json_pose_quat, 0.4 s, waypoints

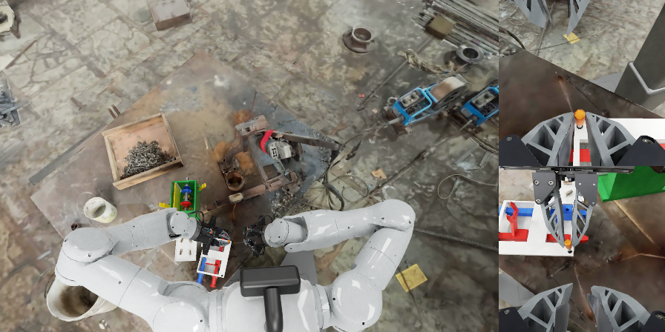R 227 42 141, 13 53 -84, 97 -23 0, 20. L 226 127 93, -17 -68 -71, -97 24 0, 9. Camera 51 39 1213, 41 -2 -91, -5 -100 -1
{"right": {"position": [0.227, 0.042, 0.141], "rotation": [0.173, -0.753, -0.594, -0.222], "gripper": 0.020}, "left": {"position": [0.226, 0.127, 0.093], "rotation": [0.299, 0.569, -0.730, 0.233], "gripper": 0.009}}

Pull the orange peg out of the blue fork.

{"left": {"position": [0.226, 0.127, 0.087], "rotation": [0.300, 0.568, -0.730, 0.232], "gripper": 0.000}}
